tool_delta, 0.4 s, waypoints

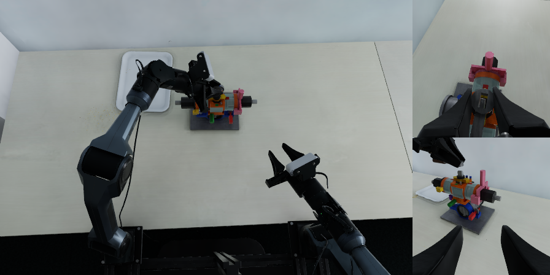R 217 787 242, -44 25 86, 89 1 45, 42. L 43 766 431, 78 59 18, 23 0 -97, 27. Camera 993, 1 94 34, 100 -1 0

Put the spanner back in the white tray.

R500500500500500500501 L389400432539505471473
